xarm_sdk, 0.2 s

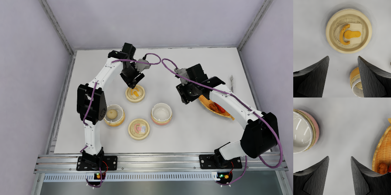R 294 -150 131, 41 28 -86, 56 -83 -1, 41. L 404 136 111, 18 -29 -94, -85 -53 0, 52. Camera -172 36 968, 49 2 -87, -1 -100 -2
right.set_servo_cartesian([293.6, -149.7, 130.9, -179.6, -30.2, 33.5])
right.set_gripper_position(378)
left.set_servo_cartesian([404.1, 136.2, 111.5, -179.7, -19.8, -58.2])
left.set_gripper_position(483)

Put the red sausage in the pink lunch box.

right.set_servo_cartesian([285.0, -230.8, 123.6, -178.9, -25.7, 31.2])
right.set_gripper_position(370)
left.set_servo_cartesian([408.8, 122.5, 92.7, -180.5, -18.9, -59.9])
left.set_gripper_position(480)
